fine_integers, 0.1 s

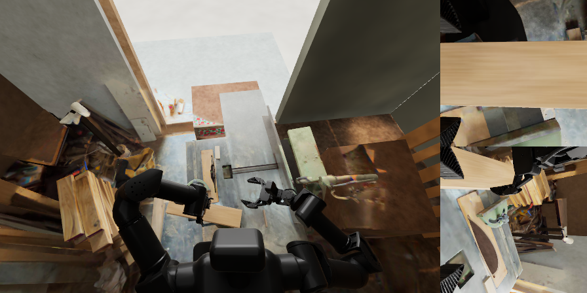R 349 -91 182, 37 80 -47, 91 -42 0, 105. L 288 130 63, 1 -1 -100, 96 -26 1, 105. Camera 65 43 1181, 49 -3 -87, -8 -100 -1
34929,-9079,18175,-19425,-12336,-11651,10518,28836,13026,6327,24897,19008,50,10520

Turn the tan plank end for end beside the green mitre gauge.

34942,-9060,18204,-19433,-12333,-11645,10517,28575,13256,7038,24937,19081,34,10520
